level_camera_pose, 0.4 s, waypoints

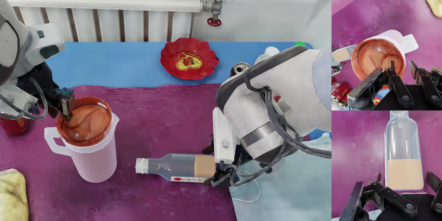R 140 819 405, -52 86 1, 3 0 100, 88. L -203 624 433, 24 97 1, -92 22 33, 35. Camera 849, 4 81 58, 100 -4 0
R535705351448586501503500600088 L449656358524597501408522533035

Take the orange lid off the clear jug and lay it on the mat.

R535705351448586501503501600088 L449655359523597500408522533036
